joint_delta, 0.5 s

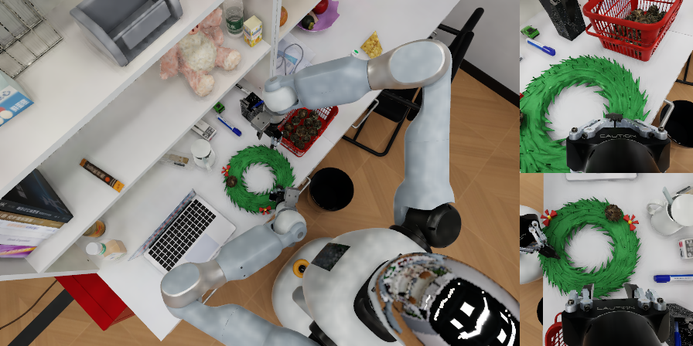R joints -124 -54 63 94 57 -21 -46, 484 -195 160, 0 16 -99, 100 1 1, 54. L joints -2 -72 83 -113 -95 21 -59, 359 -136 39, 47 -40 -79, -78 -61 -15, 0. Camera 223 118 1227, 18 -20 -96, -73 -68 0

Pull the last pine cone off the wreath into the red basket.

R406361585447624449591502 L498500499501497502499500
